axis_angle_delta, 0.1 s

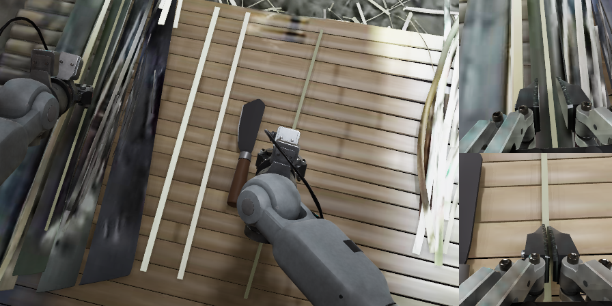R 713 -18 17, 66 -5 -75, -7 -100 0, 5. L 746 404 50, 59 1 -81, 2 -100 0, 17. Camera 112 -32 1223, 43 9 -90, 21 -98 0

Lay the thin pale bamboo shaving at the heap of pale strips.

right position: 0.5 -0.7 3.6; rotation: 0.51 -0.86 0.03 0.4; gripper: 0.0
left position: -1.9 -0.3 5.7; rotation: -0.60 -0.80 -0.06 0.7; gripper: 5.7
